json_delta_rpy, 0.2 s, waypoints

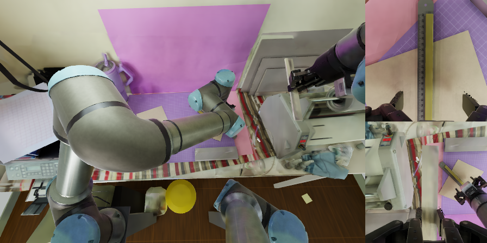R 399 -371 399, 31 0 -95, 0 100 0, 23. L 501 -173 38, 0 0 -100, -72 69 0, 87. Camera 66 -7 779, 49 0 -87, -2 -100 0

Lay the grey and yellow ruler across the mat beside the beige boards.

{"right": {"position": {"x": 0.1, "y": -0.3, "z": 0.3}, "rotation": {"roll": 0.4, "pitch": 0.3, "yaw": 0.4}, "grip": 0.00}, "left": {"position": {"x": -0.9, "y": -0.9, "z": -1.1}, "rotation": {"roll": -0.1, "pitch": -0.2, "yaw": -0.3}, "grip": 0.54}}
